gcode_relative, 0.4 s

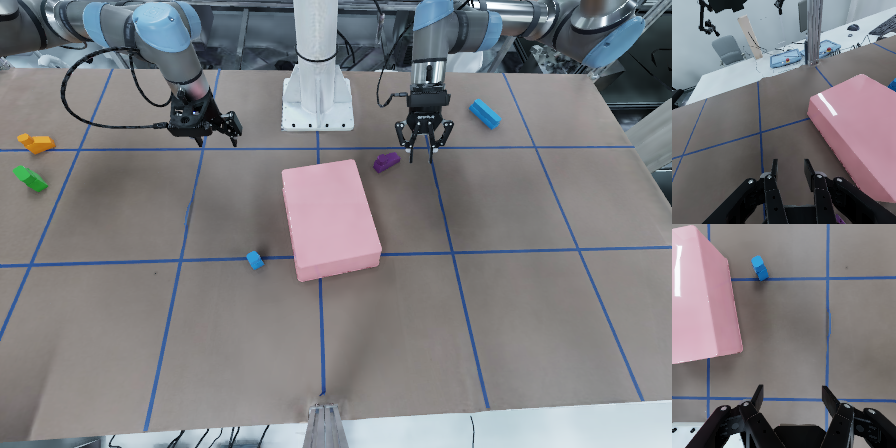R 330 -274 172, 0 0 -100, -1 -100 0, 87. L 417 258 212, 61 6 -79, -19 -95 -22, 43. Camera 861 -12 789, -42 6 -91, 5 100 5

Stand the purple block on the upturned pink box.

T1 G91 G1 X0.0 Y-0.1 Z-0.3 A0.0 B0.0 C0.0 S87.3
T2 G91 G1 X-69.0 Y-13.0 Z-62.8 A2.3 B20.5 C-20.7 S43.6
